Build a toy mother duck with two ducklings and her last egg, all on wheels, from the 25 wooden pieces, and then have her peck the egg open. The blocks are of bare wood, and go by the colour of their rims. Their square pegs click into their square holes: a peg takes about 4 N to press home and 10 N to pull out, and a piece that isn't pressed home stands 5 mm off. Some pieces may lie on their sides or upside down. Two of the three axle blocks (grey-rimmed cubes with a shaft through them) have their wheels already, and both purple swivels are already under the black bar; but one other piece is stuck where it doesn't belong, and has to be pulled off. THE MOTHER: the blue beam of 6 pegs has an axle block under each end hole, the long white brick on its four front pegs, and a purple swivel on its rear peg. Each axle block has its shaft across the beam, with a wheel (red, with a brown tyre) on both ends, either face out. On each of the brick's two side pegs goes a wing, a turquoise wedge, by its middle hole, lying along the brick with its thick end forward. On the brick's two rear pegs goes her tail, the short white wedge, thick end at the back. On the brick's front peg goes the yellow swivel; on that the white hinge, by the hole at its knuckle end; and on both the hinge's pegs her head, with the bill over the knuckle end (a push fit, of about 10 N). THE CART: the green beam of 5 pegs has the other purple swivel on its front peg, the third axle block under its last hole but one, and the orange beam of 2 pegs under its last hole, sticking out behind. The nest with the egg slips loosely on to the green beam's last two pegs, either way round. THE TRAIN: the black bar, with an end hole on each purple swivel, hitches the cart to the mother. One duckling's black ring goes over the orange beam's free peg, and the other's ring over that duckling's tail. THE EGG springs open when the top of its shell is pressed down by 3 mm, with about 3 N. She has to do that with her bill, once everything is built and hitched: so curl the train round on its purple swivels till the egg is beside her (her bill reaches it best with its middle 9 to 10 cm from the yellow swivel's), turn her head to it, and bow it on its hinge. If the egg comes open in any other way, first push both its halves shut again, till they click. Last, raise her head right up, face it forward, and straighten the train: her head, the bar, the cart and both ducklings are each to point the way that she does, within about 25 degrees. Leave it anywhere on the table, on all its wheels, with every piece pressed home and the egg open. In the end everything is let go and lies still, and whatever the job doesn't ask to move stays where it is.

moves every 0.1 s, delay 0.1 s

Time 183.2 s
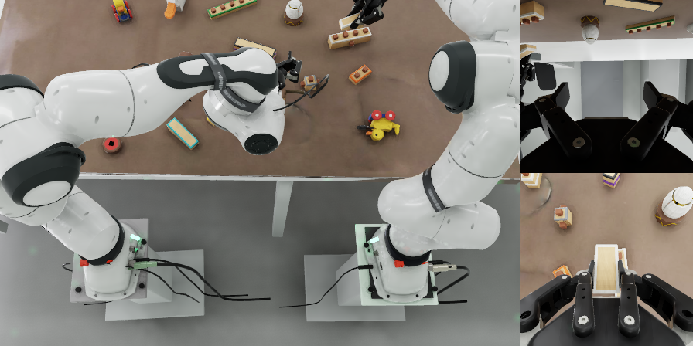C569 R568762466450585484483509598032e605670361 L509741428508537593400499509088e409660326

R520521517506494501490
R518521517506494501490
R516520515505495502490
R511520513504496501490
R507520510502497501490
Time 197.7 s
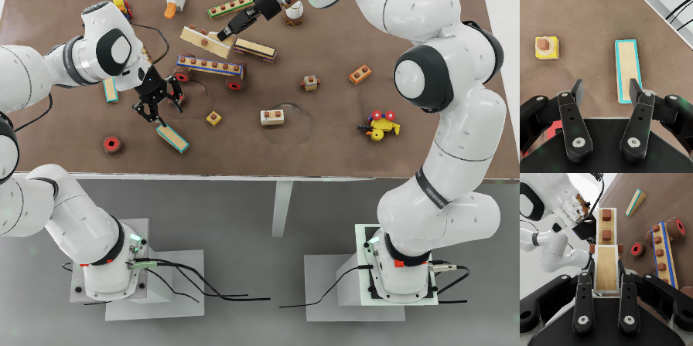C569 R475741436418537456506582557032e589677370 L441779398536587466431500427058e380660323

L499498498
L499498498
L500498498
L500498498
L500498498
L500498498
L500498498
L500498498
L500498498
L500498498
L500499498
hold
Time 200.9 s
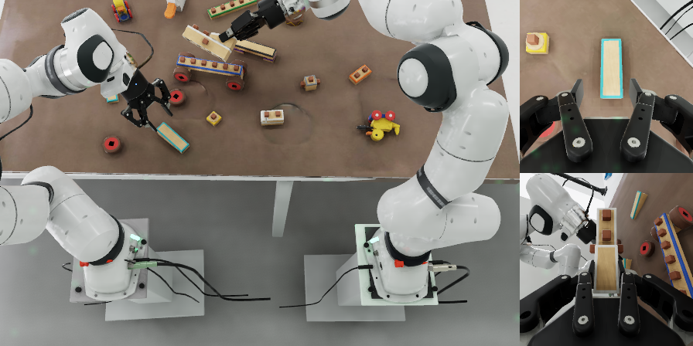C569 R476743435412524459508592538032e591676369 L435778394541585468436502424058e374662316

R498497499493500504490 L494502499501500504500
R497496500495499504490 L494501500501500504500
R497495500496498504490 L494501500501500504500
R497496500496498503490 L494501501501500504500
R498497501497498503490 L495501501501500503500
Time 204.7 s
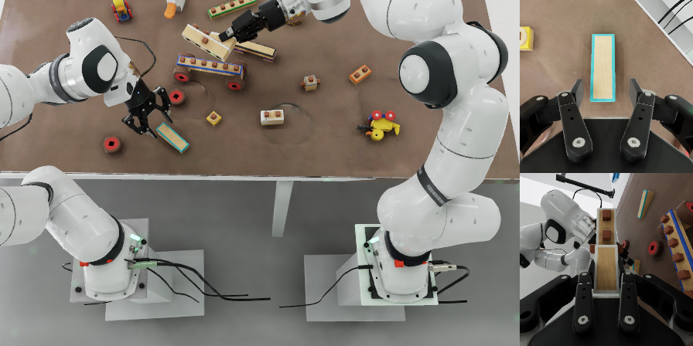C569 R476742435411517458504595530032e592678372 L434783391537588469435501424058e373662315

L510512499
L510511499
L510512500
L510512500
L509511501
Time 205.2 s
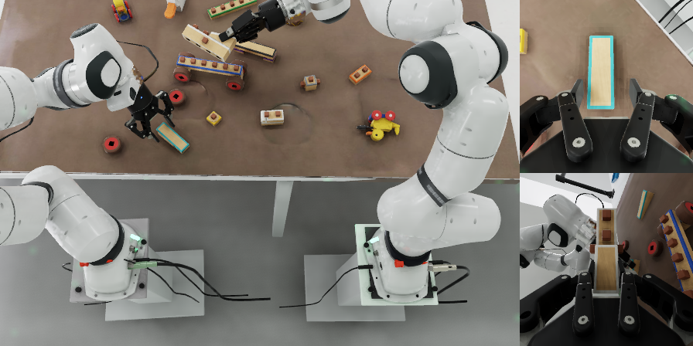C569 R476742435411517458505595530032e592678372 L435785389537588470435501424058e373662315

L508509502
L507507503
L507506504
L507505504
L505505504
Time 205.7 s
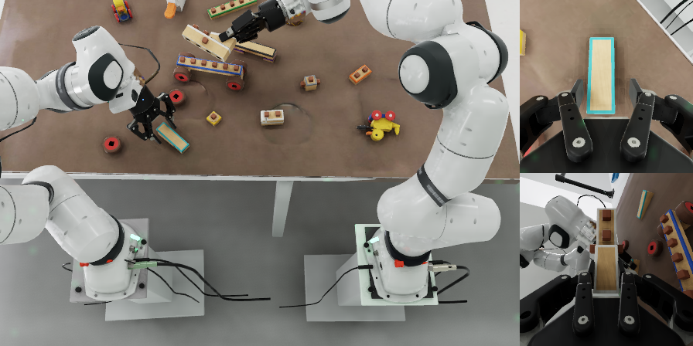C569 R476742435411518458505595530032e592678372 L436787389538587469435501424058e374661317

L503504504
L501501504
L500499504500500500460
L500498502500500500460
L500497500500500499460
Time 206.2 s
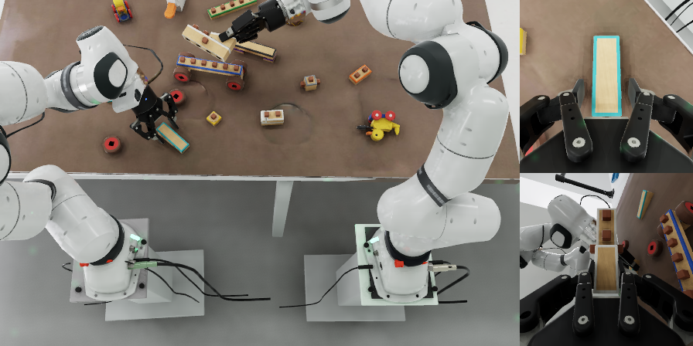C569 R476742435411518458505595530032e592678372 L437788390537587468435500424047e377661320

L500498498499500499461
L500498497499500499468
L500498497499500499468
L500498497499500499468
L500498497
L500498497
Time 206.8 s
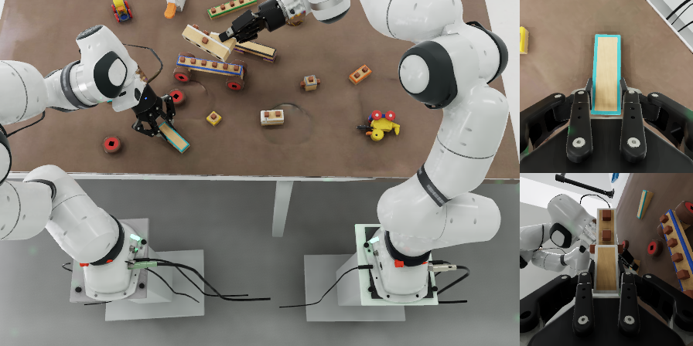C569 R476742435411518458505595530032e592678372 L437788390538587468435500424032e377661320

L500498498
L501498499
L501498499
L501498499
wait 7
L500494500
R500500500498501500490 L500491500
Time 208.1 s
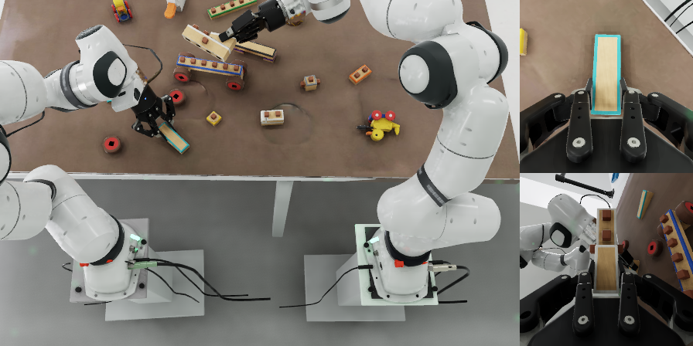C569 R476742435411518458505595530032e592678372 L437788390538587468435500424032e377661320

R500500500496502501490 L500480500
R500500499494503501490 L499470500
R500500499492504502490 L501461505501499502490
R500499500490505502490 L501456510502498503490
R500498501491505503490 L498465511503498504490
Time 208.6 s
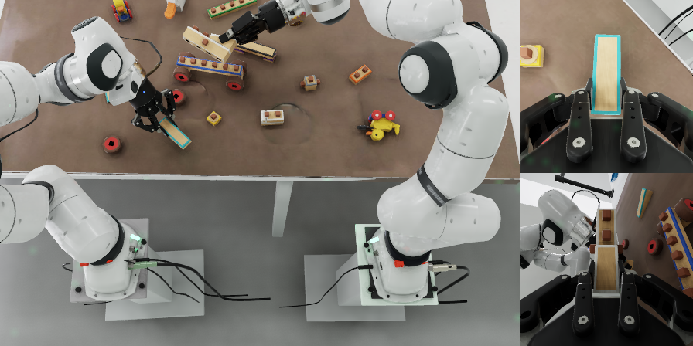C569 R476743434411517458505596528032e592678372 L440779390542585467435503424032e374662316

R501497502492505503490 L498469517503498505490
R501496502493505503490 L499472522504498506490
R500495502493504502490 L502472526504498506490
R500495502494504502490 L505471530504498507490
R499494502495503502490 L508471531504497506490
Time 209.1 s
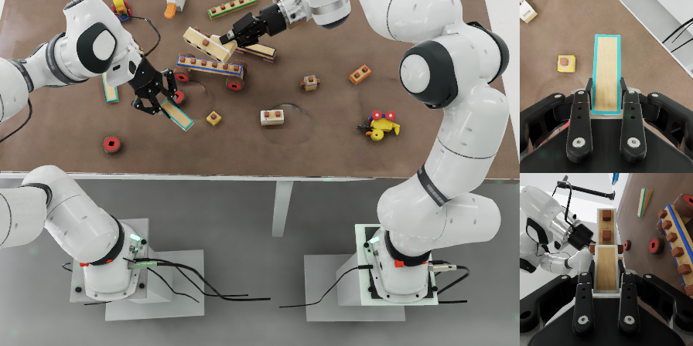C569 R476744434410514460505597523032e592678372 L444765397544585471436507423032e372662313

R500495502496503502490 L511472533503497506490
R500497501498502501490 L508483526502498506490
L510484528501498506490
L512485531501497507490
L515482536501497506490
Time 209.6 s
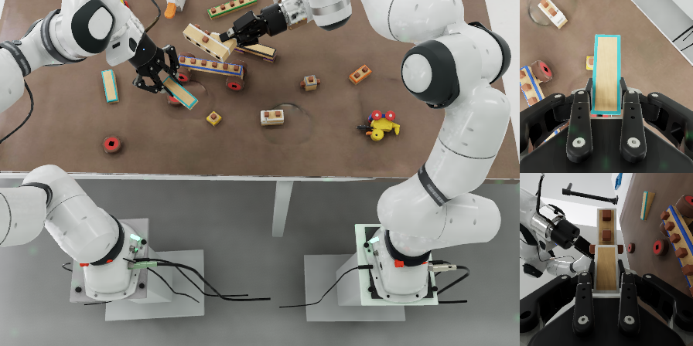C569 R476743435408511462504598519032e593678372 L447752406546586477438512423032e372662314

L514488531501497506490
L516487532500497506490
L518486533500497505490
L520481537501496505490
L517488531500497505490
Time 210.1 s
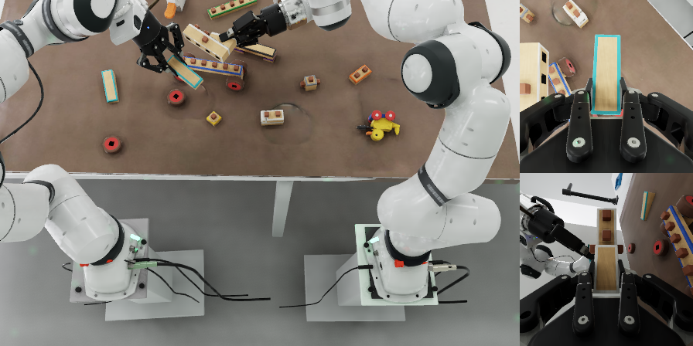C569 R476743435408511462504598519032e593678372 L452742415546587482439515422032e376661318

L518487532500497505490
L520486534500496504490
L521484536501496504490
L518489531500496504490
L517494529500497505490
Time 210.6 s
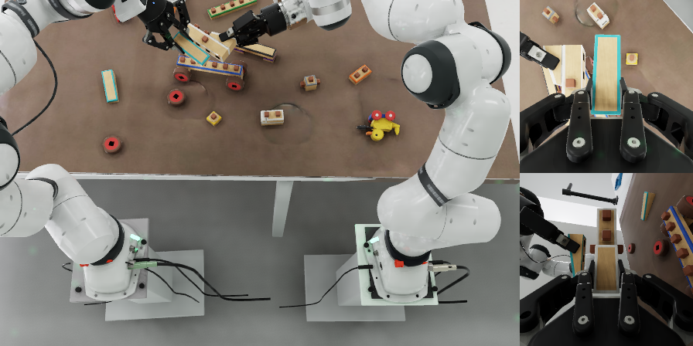C569 R476742435408511462504598519032e593678371 L457731425547587486441519422032e382660322

L517499528499497505490
L516501527499497504490
L515504524499497504490
L513511521499497504490
L511516517499498504490
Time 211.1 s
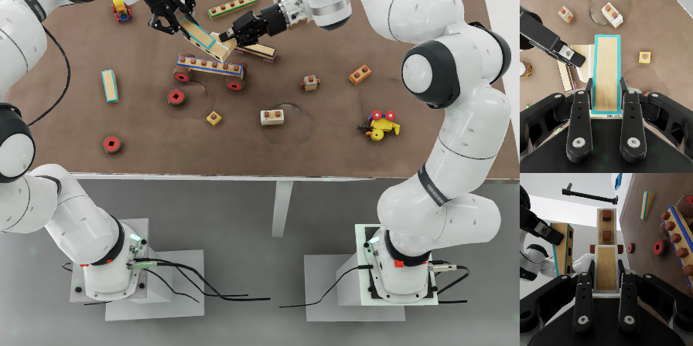C569 R476743435408511462504598519032e593678371 L460727431547588488442521421032e386659326

L510519515498498504490
L509520515499498504490
L508521514499498504490
L507522514499498503490
L507520513500498503490
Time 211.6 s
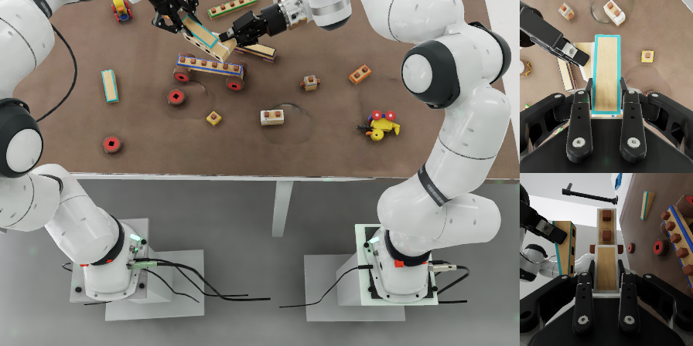C569 R476743435408511462504598519032e593678371 L461728433546588488442519421032e389659329

L506518513500498503490
L506516513501498503490
L505515513501498502490
L505515513
L505515512
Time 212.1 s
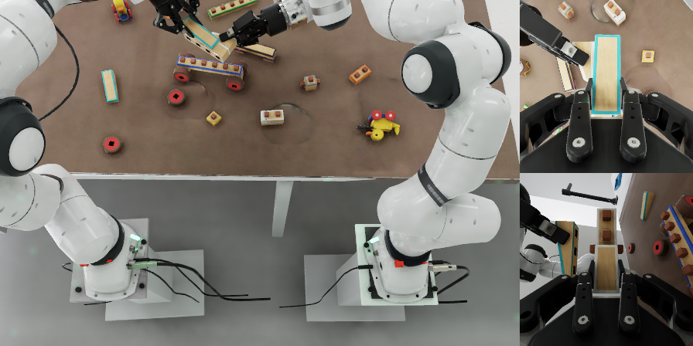C569 R476743435408511462504598519032e593678371 L462729434545588488442519420032e390659329

L505515510
L504511507
L502505504
hold
L499496501
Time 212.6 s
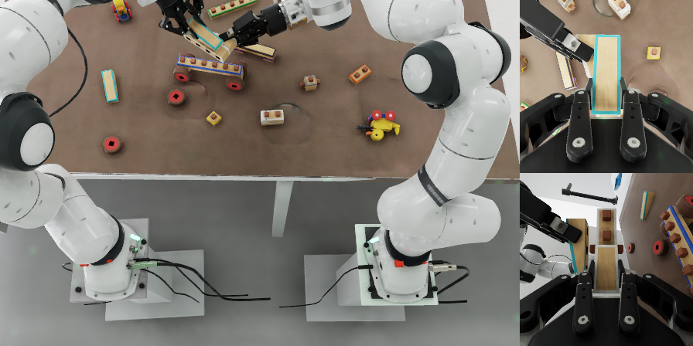C569 R476743435408511462504598519032e593678371 L464734436544589489443518420032e392660332

L498496500
L498497498
L499499497
L500499496
L500499496
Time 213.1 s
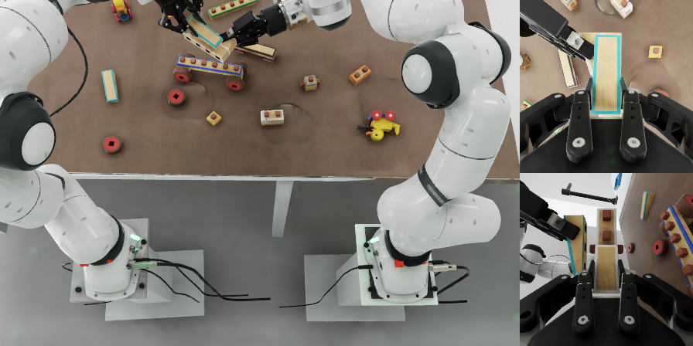C569 R476743435408511462504598519032e593678371 L463733437544589490444518420032e393660332

L500499496
L499499497
L499499497
L499499497
L499499497
L499499498
L499499498
L499499498
L499499498
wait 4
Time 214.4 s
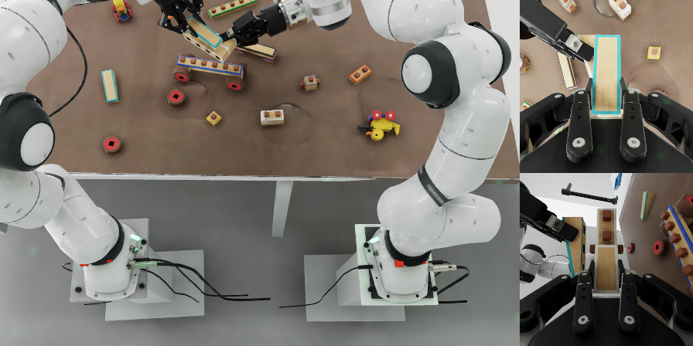C569 R476743435408511462504598519032e593678371 L463733437544589489443518420032e392660331

hold
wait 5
L500501501
L500502501500499500490
L499503500
L499504500500498500490
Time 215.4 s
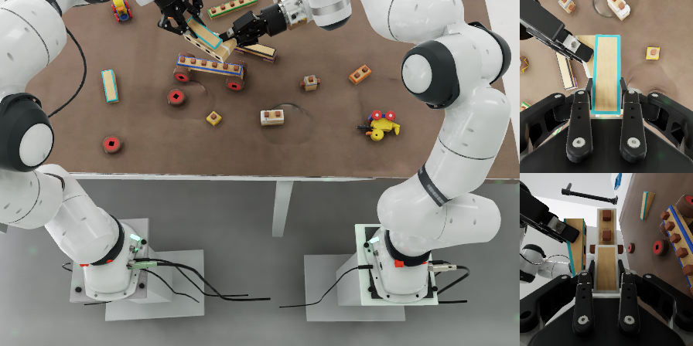C569 R476743435408511462504598519032e593678371 L463733436544589489443518420032e392660331

L499503501
L500503502
L501502503
L501501503
L501501503
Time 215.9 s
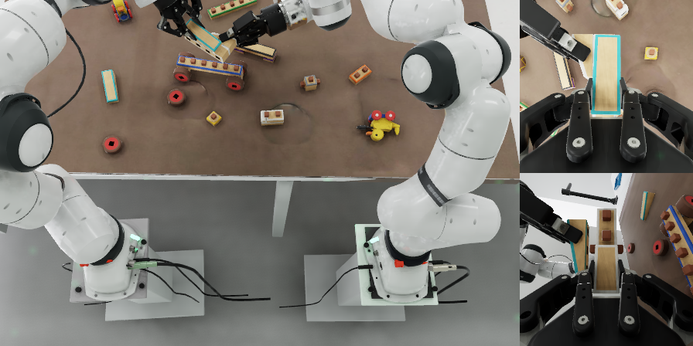C569 R476743435408511462504598519032e593678371 L462734435544589488443517419032e392660331

L501501503
L501501503
L501500501
hold
hold
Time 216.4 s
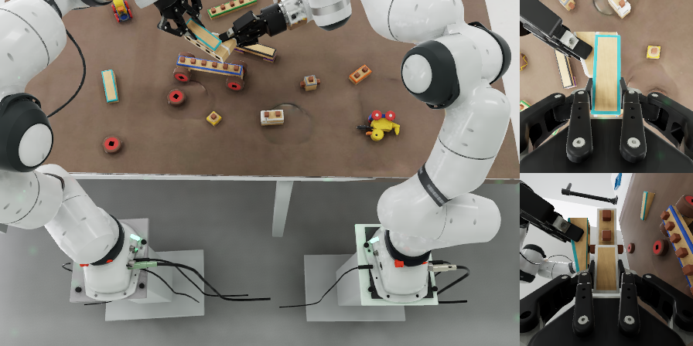C569 R476743435408511462504598519032e593678371 L462735436544589489444518419032e392660331

hold
hold
hold
hold
hold
L502500500
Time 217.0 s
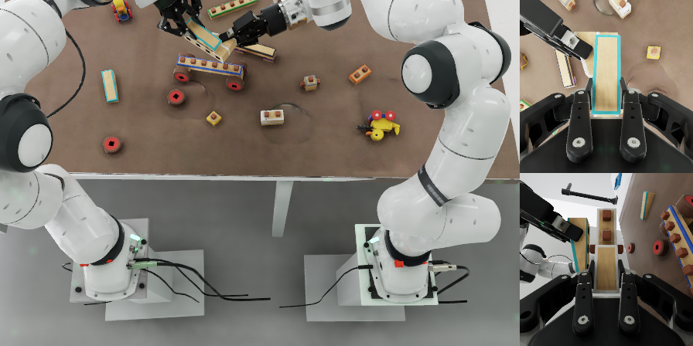C569 R476743435408511462504598519032e593678371 L463735436544589489445518419032e392660331

L502500500500500499490
L502501500
hold
hold
hold
L500501501
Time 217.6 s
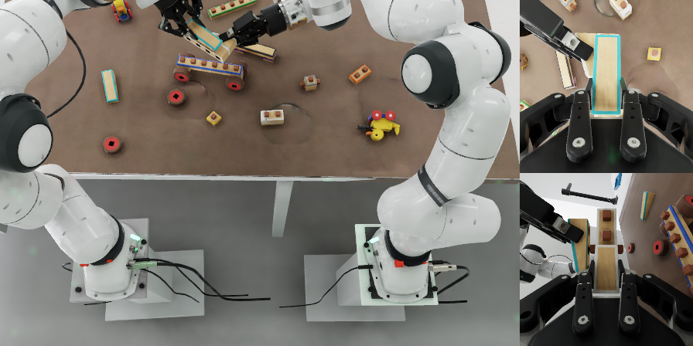C569 R476743435408511462504598519032e593678371 L463735436545589489445518418032e392660331

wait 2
L500502501
hold
L500502501
L500502501
L500502501
L500503501
L500503501
L500504502
L500505502
R500497499 L499507502
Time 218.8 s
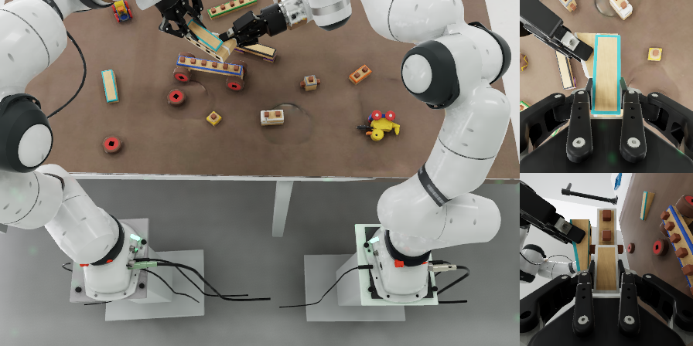C569 R476743435408511462504598519032e593678371 L463736436545588490445519419032e392660331

R499495499500499501490 L499509503500500501490
R499493498 L498511503
R498491498 L497513503
R498489497499499502490 L497515503500500503490
R497486497499499503490 L496518503500500503490
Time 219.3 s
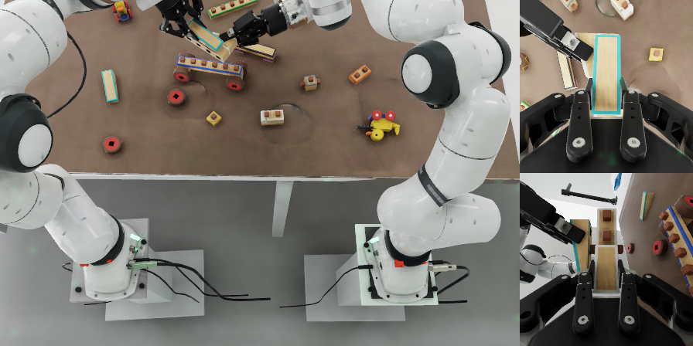C569 R476743435408512462504598519032e593678371 L464736436546588490445519418032e392660331

R497484496499498503490 L496520503500500503490
R496482496499498504490 L496522503499500504490
R495480496499498504490 L495524503499501504490
R495478495499498504490 L494526503499501505490
R495478495499498504490 L495526503499501505490
R495478495499498504490 L495526503499501505490
R495478495499498504490 L495525503499501505490
R495478495499498504490 L495525503499501505490
R495478495499498504490 L495525503499501505490
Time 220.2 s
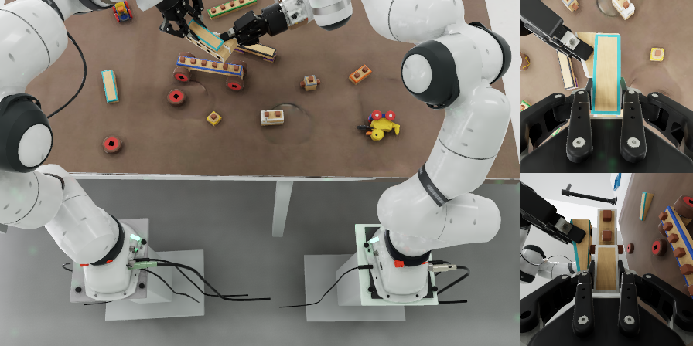C569 R476743435408512462504598519032e593678371 L464736436546588490446520418032e392660331

R495479495499498504490 L495525503499501505490
R495480495499498504490 L495525503499501505490
R495481497499499504490 L495526503499501505490
R494483498499499503490 L496526502499501505490
R494485498499500503490 L497526502499501505490
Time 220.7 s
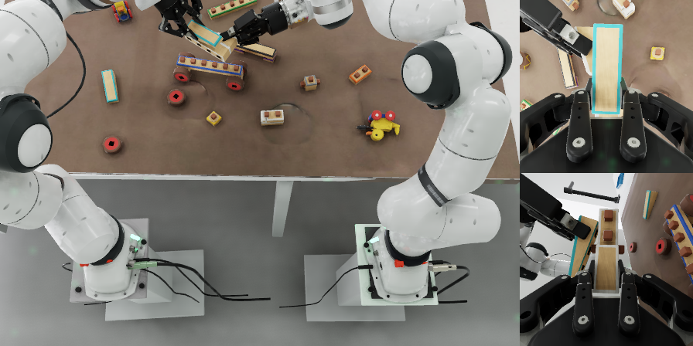C569 R476741434409510461503598519032e593678371 L463736437546588491446520418032e392660331

R494485498499500503490 L497527502499501505490
R495490499 L498519501499501504490
R496494500499500501490 L498514500499501503490
R496497500 L499510500
R497500500 L499507499499500502490
R497502500 L500505499
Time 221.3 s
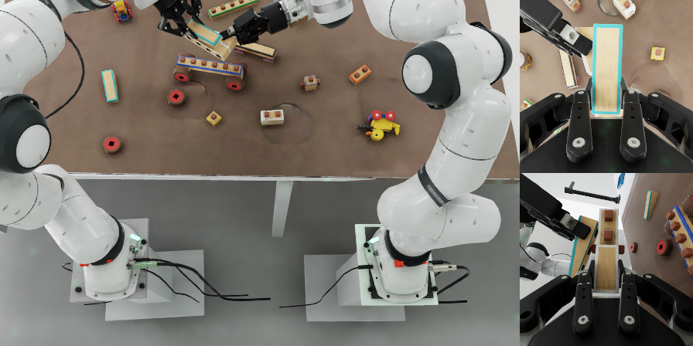C569 R476740435409510461503598520032e593677371 L463735437547588491446521418032e391659330

R498505500499501499490 L500504498
R498508500 L500502498499500502490
R499511501 L501500498
R500514501 L501499498499500501490
R501515502499502498490 L501500498
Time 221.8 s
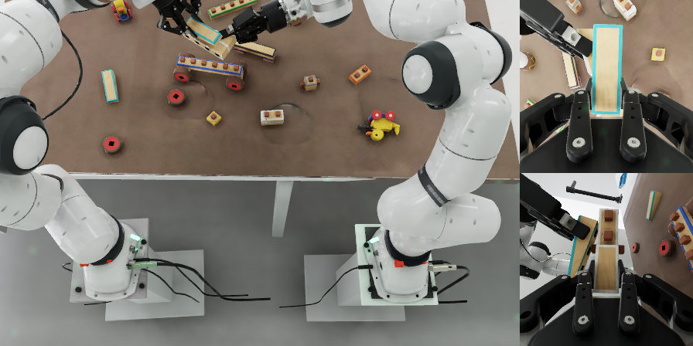C569 R476739434409510460502598520032e593677371 L463733437548587492446522419032e390659330

R501516503499502497490 L500501498
R502516504499502497490 L500502498
R502517504499502497490 L500503498
R502517504499502497490 L500503498
R502517504499502497490 L500503498
R502517504499502497490 L500503498
R502517504499502497490 L500503498
R502516504500502497490 L499503499
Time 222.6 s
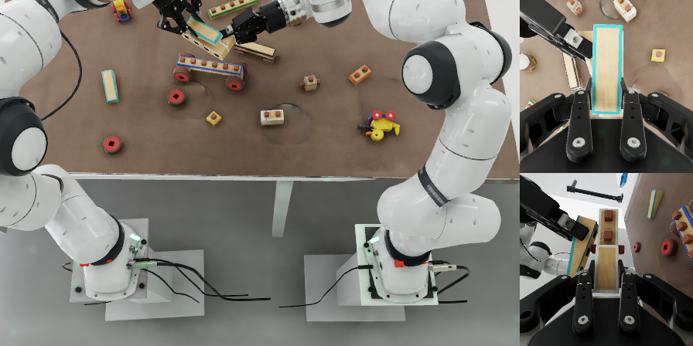C569 R475739434409509460502598519032e593678371 L463733436548587492446522419032e390659329

R502515504 L498502501
R502512502 L497500503
R502508501 L498500504
R502504500 L499499504
R502502499 L500499503
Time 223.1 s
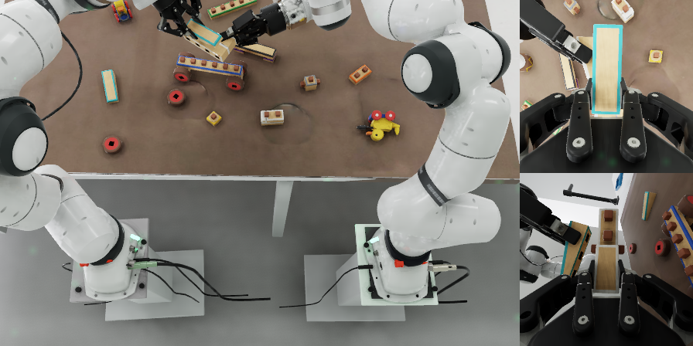C569 R475742435408510462504598518032e593678372 L463733435548588491446521418032e390659329

R501501499 L500499503
R501501498 L500499503
L500499502
hold
hold
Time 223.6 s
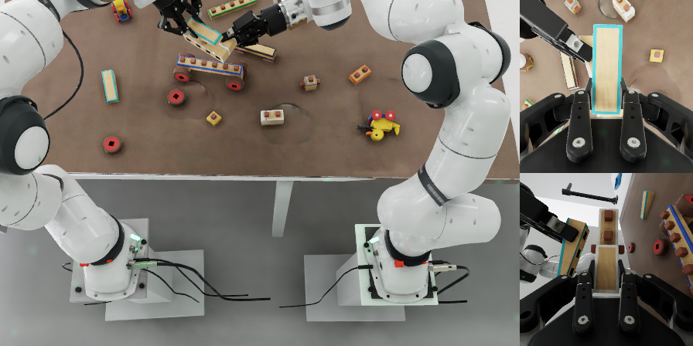C569 R476743435408511461504598518032e593678372 L463733436547588491446520418032e391659330

hold
hold
hold
L498501500502499504490
L497502500504499506490
L498502500505498508490
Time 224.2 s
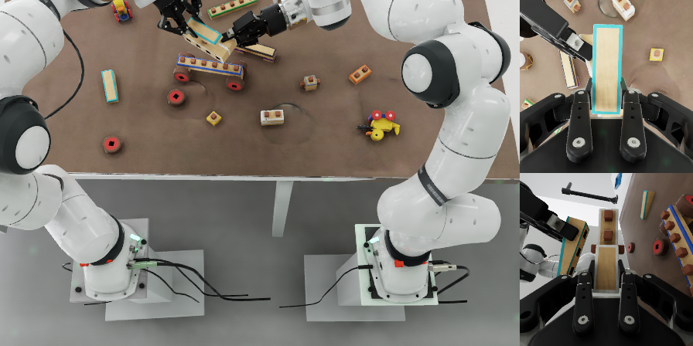C569 R476743435409511461504598519032e593678372 L463733436545589491446520418032e391659330

L499501501507498509490
L498501501508497509490
L497500501509497508490
L497500500509498508490
L496500498509498507490
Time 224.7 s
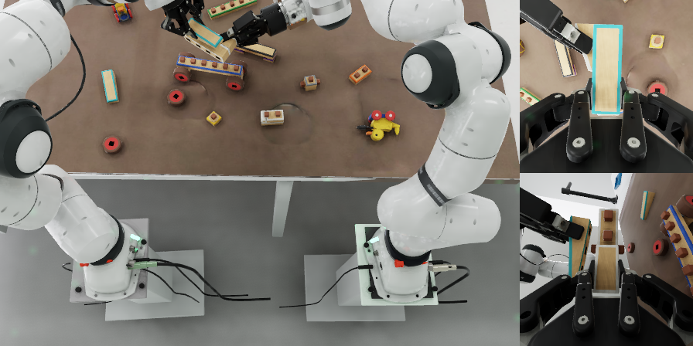C569 R476743435409512461504598519032e593678372 L462735437533594497445517418032e392659329

L496500496509498507490
L495500495510498507490
L496500494508499504490
L497499493506499501490
L496499493504500499490
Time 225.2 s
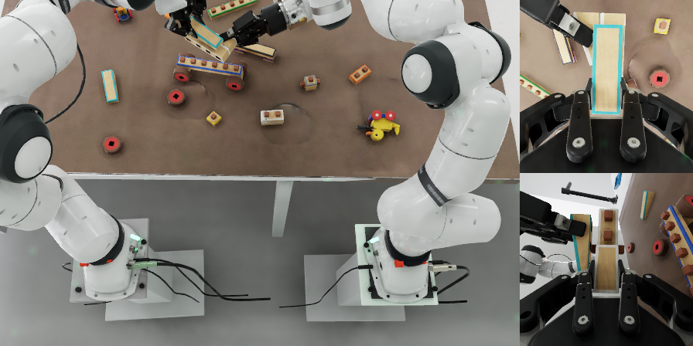C569 R476743435409512461504598520032e593678371 L462736439523597505445517418032e393659328

L496499493504500498490
L496498493504500498490
L497498493504500498490
L497498493503500498490
L497499492
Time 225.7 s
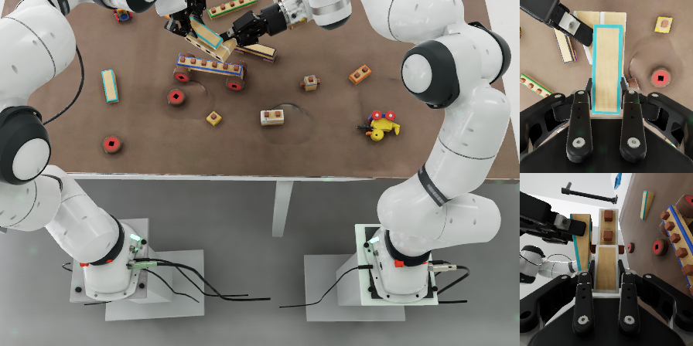C569 R476743435409512461504598520032e593678371 L462736439523597507445519418032e392659327

L497500493
L498501496
hold
hold
L501501502
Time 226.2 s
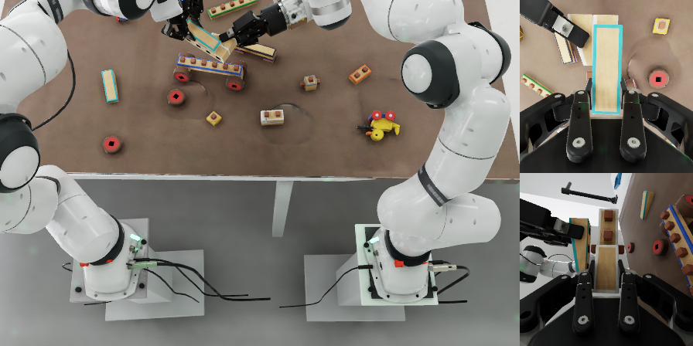C569 R476743435409512461504598519032e593678371 L461736436525597508446521419032e389659324

L501500503
L501500503
L501500503
L501500503
L501500503
L501500503
L501500503
L501500503
L501501503
L501501502
L501502502
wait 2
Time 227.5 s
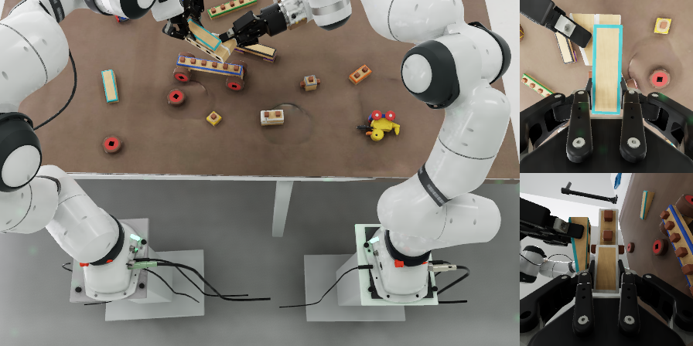C569 R476743435409512461504598519032e593678371 L461736437524597509446521419032e390659325

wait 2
L499499498
L499499498
L499499498
L499499498
L499499498
L499499498
L500499498
L501499497501500501490
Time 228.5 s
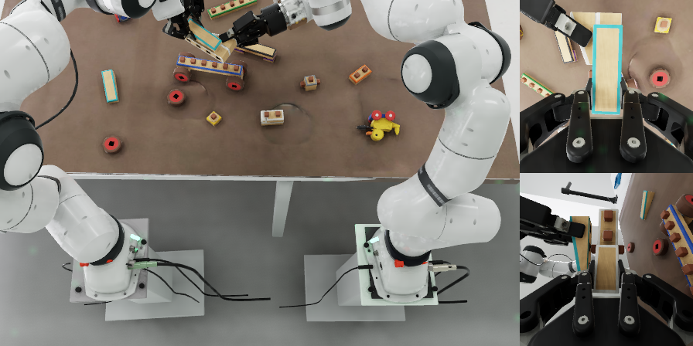C569 R476743435409512461504598519032e593678371 L461736437524597508446520418032e390659325

L501498495
L501498496
L500499496
L499499497
L498499498
L498500498
L498500498
L498500498
